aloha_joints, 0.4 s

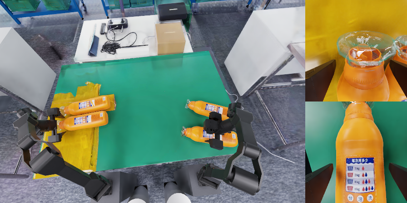R joints -29 84 55 -67 -20 -104, 214 -300 69, 7 36 -93, 96 -27 -3, 86. L joints 45 119 90 -52 20 -50, 342 511 43, 34 -13 -93, 94 8 34, 79. Camera 13 -8 834, 48 -2 -87, -8 -100 -2
[0.788, 2.073, 1.575, -0.915, 0.344, -0.868, 0.92, -0.501, 1.475, 0.960, -1.169, -0.356, -1.823, 1.00]

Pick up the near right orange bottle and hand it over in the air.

[0.816, 2.012, 1.680, -1.090, 0.348, -0.840, 0.91, -0.447, 1.498, 0.854, -1.017, -0.362, -1.762, 0.99]
